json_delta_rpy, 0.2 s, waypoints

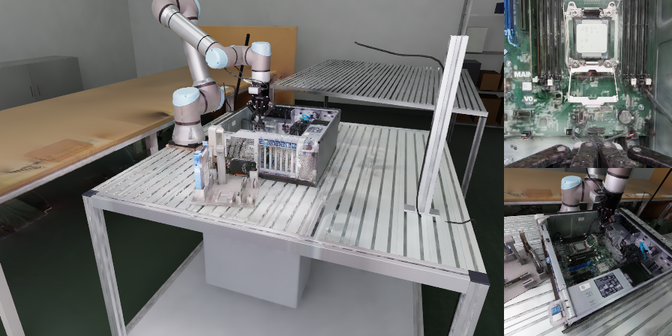R 334 47 131, 0 0 -100, -100 0 0, 0. Camera 851 -1372 570, -33 85 -40, 93 37 0

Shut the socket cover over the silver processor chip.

{"arm": {"position": {"x": -0.1, "y": 0.1, "z": -17.7}}}
